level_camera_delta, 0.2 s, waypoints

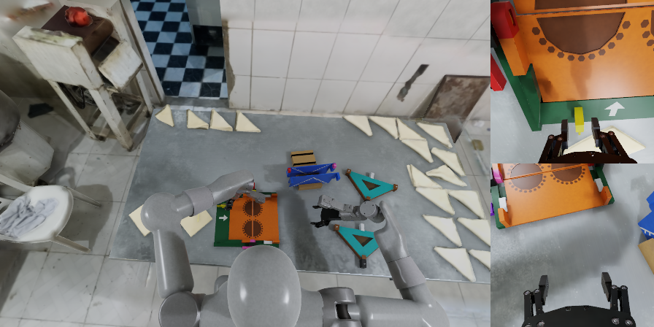R 312 1111 356, -63 75 20, 24 -6 97, 69. L -88 1179 433, -29 96 0, -2 0 -100, 31. Camera 1227, 0 87 49, 100 0 0

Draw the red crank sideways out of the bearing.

R448503539518467474483 L508485495500500500501
